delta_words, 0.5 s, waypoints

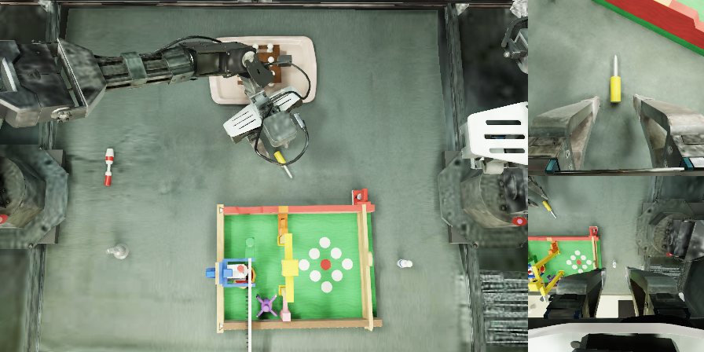R 292 520 117, -1 100 0, 100 1 1, 23. L 38 830 212, 29 80 -53, -86 -2 -50, 36. Camera 858, 2 98 18, 100 -2 0

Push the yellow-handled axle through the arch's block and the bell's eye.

R right 0 tipaway 0 open 1 L right 2 up 9 near 3 tipright 1 close 1
